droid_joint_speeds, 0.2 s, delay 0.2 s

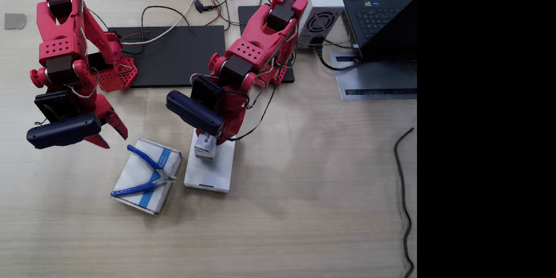R joints -15 -18 15 76 114, 195 -139 104, 28 6 -96, 57 -81 12, 30. L joints 36 4 -10 79 -73, 197 41 106, 24 -15 -96, 36 93 -6, 29. Camera 347 28 511, -34 2 -94, 3 100 1

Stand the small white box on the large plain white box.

[0.00, 0.00, 0.00, 0.00, 0.00, 0.74, -0.05, 0.09, 0.03, -0.16, -0.01, 0.79]
